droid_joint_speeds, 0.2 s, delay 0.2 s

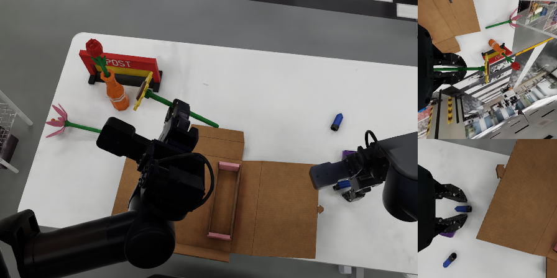R joints -44 -47 76 -85 26 21 62, 416 -293 20, 3 -6 -100, 94 35 0, 37. L joints -24 34 -67 -118 73 -50 79, 466 135 256, 82 13 -56, 56 -43 71, 10. Camera 141 28 926, 37 4 -93, 12 -99 0

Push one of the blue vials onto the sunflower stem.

[-0.01, -0.02, 0.00, -0.03, 0.01, -0.01, 0.02, 1.00, 0.00, 0.00, 0.00, 0.00, 0.00, 0.00, 0.00, 1.00]
